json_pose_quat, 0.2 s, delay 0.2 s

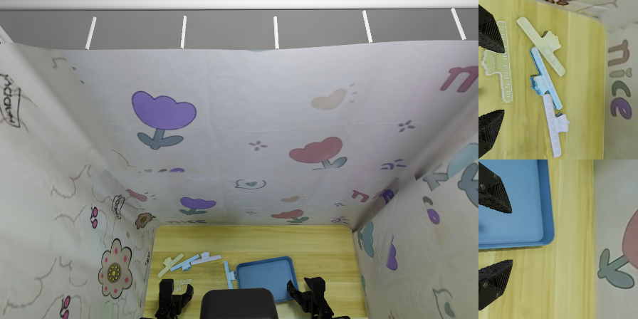R 251 -255 96, 64 20 -74, 15 -98 -14, 63. L 233 255 79, 60 -2 -80, 0 -100 2, 74. Camera 76 -12 1446, 50 1 -87, 0 -100 -1
{"right": {"position": [0.251, -0.255, 0.096], "rotation": [0.092, -0.932, -0.047, -0.348], "gripper": 0.063}, "left": {"position": [0.233, 0.255, 0.079], "rotation": [0.011, 0.949, 0.005, 0.315], "gripper": 0.074}}

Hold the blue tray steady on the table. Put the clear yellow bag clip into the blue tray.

{"right": {"position": [0.249, -0.267, 0.083], "rotation": [0.111, -0.943, -0.045, -0.310], "gripper": 0.050}, "left": {"position": [0.222, 0.271, 0.061], "rotation": [0.000, 0.964, 0.032, 0.264], "gripper": 0.065}}
